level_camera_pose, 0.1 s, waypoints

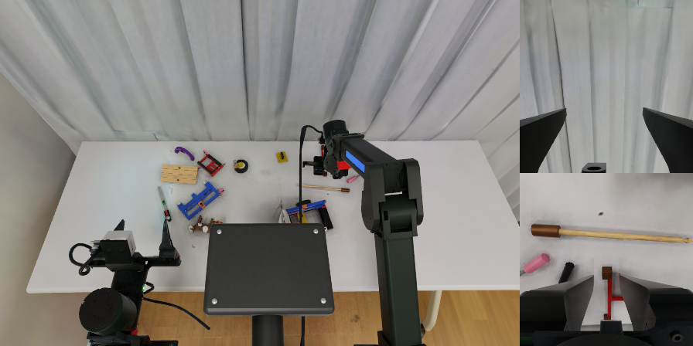R 217 825 507, 1 97 26, -100 0 6, 30. L -238 579 229, -1 7 100, -100 0 -1, 84. Camera 852, 0 85 52, 100 0 0
R554706377501597526400500506030 L441645307499507600400500499084

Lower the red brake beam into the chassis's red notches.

R554708377501597526400500505030
